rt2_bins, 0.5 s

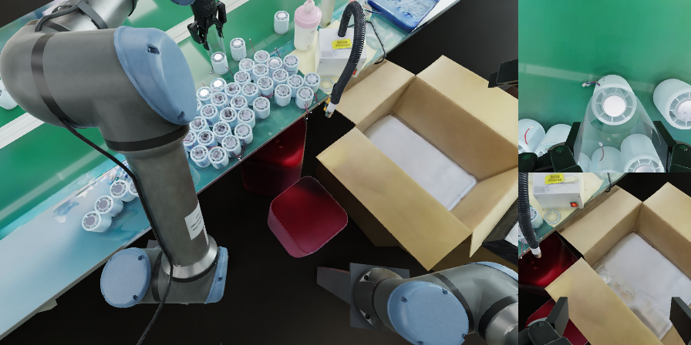R 372 -362 419, 49 0 -87, 3 -100 2, 87. L 744 262 129, 0 0 -100, 82 -58 0, 63. Camera 76 1 743, 32 8 -94, 11 -99 -5

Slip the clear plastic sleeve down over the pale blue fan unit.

0 128 128 128 128 128 128 1 129 128 121 128 128 128 186
